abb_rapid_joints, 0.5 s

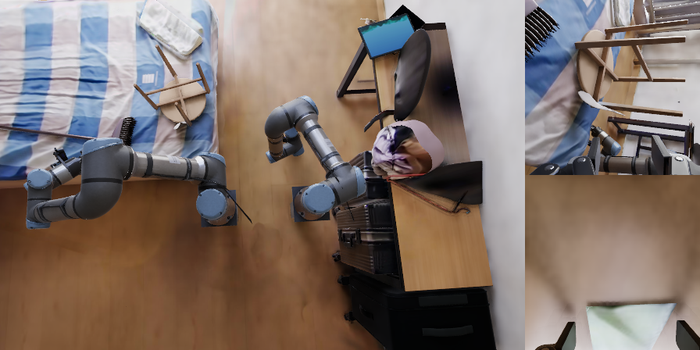R joints -68 -197 -82 37 84 191, 573 -151 9, 46 7 -88, -16 99 0, 87. L joints 1 -134 -78 -119 55 72, 279 701 619, 59 -71 -40, 25 -30 92, 48. Camera -112 16 2006, 17 -1 -99, -5 -100 0
T_ROB_R: MoveAbsJ [-68.1,-197.4,-82.1,36.8,83.9,191.0], vmax, fine, tool0;
T_ROB_R: g_MoveTo 87.1;
T_ROB_L: MoveAbsJ [1.0,-134.1,-77.7,-119.2,55.0,71.9], vmax, fine, tool0;
T_ROB_L: g_MoveTo 48.4;

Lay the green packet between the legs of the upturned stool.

T_ROB_R: MoveAbsJ [-68.1,-198.1,-81.1,36.6,83.9,191.0], vmax, fine, tool0;
T_ROB_R: g_MoveTo 87.2;
T_ROB_L: g_MoveTo 48.3;
